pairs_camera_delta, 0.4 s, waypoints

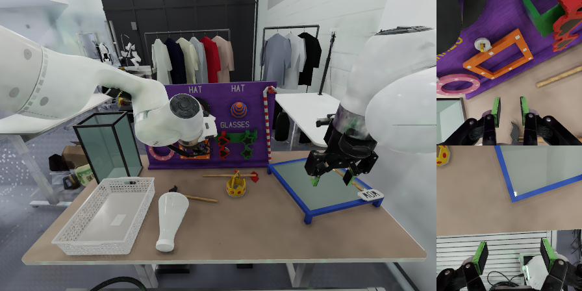R 290 96 503, 4 78 63, 100 -3 -3, 76. L -108 18 782, -8 32 94, 87 49 -9, 30. Camera 558, -4 -87 -48

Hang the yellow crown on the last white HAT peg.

R: position x=+0 y=+0 z=+0 rotation rx=+0.0 ry=+0.0 rz=+0.1 grip=+1 | L: position x=+153 y=+36 z=-43 rotation rx=-13.5 ry=+14.0 rz=-12.4 grip=+1
